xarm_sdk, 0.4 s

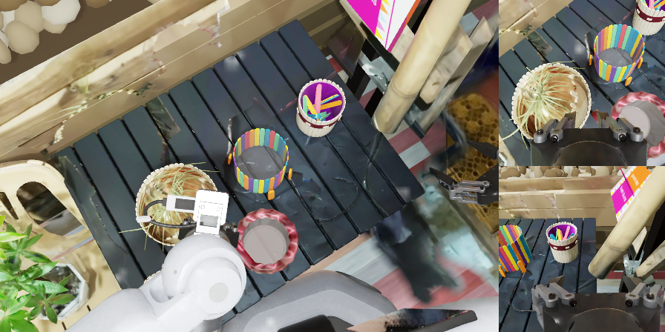R 291 -324 201, 76 24 -60, 28 -96 -3, 90. L 317 121 191, 37 -8 -93, -43 -90 -9, 33. Camera 162 103 1036, 26 -9 -96, -32 -95 0
right.set_servo_cartesian([291.4, -323.9, 200.6, -177.4, -53.0, 13.9])
right.set_gripper_position(850)
left.set_servo_cartesian([317.0, 121.0, 190.8, -174.6, -21.5, -27.5])
left.set_gripper_position(310)

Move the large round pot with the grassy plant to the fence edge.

left.set_servo_cartesian([325.2, 116.1, 179.8, -174.0, -20.8, -28.2])
left.set_gripper_position(306)
